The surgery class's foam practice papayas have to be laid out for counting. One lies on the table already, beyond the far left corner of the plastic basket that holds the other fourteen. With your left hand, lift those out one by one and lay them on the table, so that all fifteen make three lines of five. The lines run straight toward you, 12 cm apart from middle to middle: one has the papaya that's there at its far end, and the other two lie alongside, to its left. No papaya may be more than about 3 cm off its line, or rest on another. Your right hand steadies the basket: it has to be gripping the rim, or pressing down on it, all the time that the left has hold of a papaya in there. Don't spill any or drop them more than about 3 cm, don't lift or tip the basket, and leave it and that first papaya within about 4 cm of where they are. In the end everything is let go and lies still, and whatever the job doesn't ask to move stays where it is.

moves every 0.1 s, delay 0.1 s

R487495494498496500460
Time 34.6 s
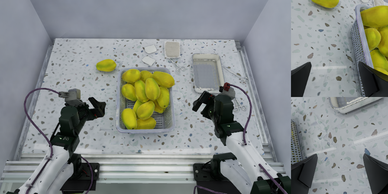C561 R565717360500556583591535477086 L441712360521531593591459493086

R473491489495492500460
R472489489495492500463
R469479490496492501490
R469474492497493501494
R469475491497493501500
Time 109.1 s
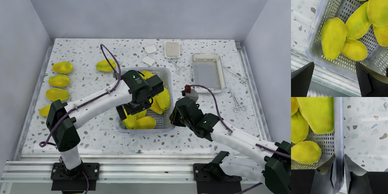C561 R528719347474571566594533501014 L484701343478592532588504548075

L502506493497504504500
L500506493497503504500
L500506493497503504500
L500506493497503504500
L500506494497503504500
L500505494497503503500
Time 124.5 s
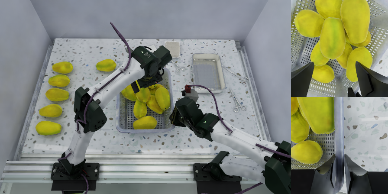C561 R528719347474571566594533501014 L497699375485589542589494545076

L498498491496503501500
L498498491496503501500
L498498492496503501500
L499498493496503501500
L500498495497502500500
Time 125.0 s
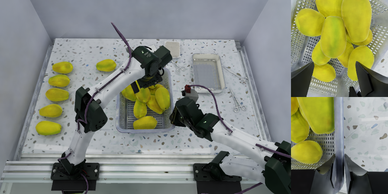C561 R528719347474571566594533501014 L496699373484590540590496544076

L500499497
L500502498
L500502500
hold
hold
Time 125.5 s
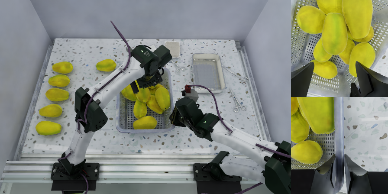C561 R528719347474571566594533501014 L496699372485591539590496543076

hold
hold
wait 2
L497513503502501499507
L494528505503502498507
L493538507504503497506
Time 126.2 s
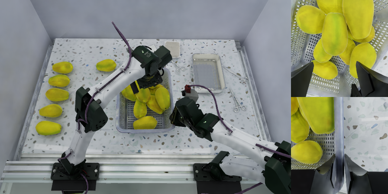C561 R528719347474571566594533501014 L495705371483592536591501542082

L498526511507503494500
L505509519511503490500
L506500522511501489500
L504499520509500491500
L502498517507499493500
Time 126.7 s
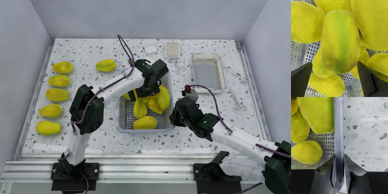C561 R528719347474571566594533501014 L494718372485591538593500538083

L501498513506499494500
L500497510505499495500
L499498508504499496500
L498497509504499496500
L498499509503499496500
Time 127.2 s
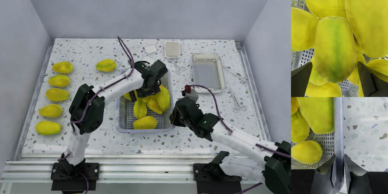C561 R528719347474571566594533501014 L495720374487591540593497538083

L497501508503499497500
L497500508503499497500
L497498507503499497500
L497497506502499497500
L497496505502499497500
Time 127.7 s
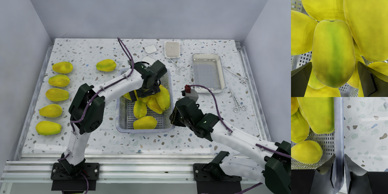C561 R528719347474571566594533501014 L495722375488590541593496538083

L497496505502499497500
L497496505502499498500
L498495504502499498500
L499492504503499498500
L500492502502500498500
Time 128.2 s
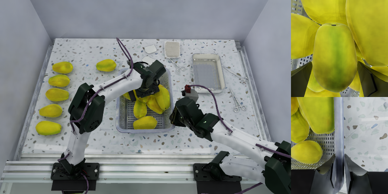C561 R528719347474571566594533501014 L495723376488590541592495538083

L500493501
L500494501
L500498500
L500500500
hold
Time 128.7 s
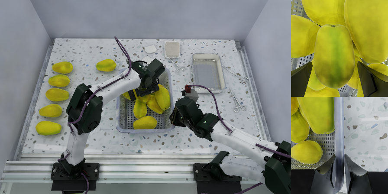C561 R528719347474571566594533501014 L495721376490590542592493538083

hold
L500497499500500500460
L501492499500500500460
L500477497500500500463
L499463496500500500470
L488450502500494498470
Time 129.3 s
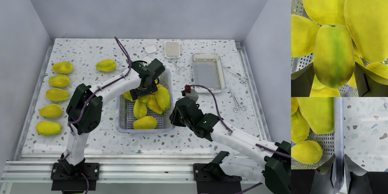C561 R528719347474571566594533501014 L495718376490590542592493538067

L475446507500489496470
L467459509499487496490
L466473508498487497490
L475486505497489497490
L486493502497492498490
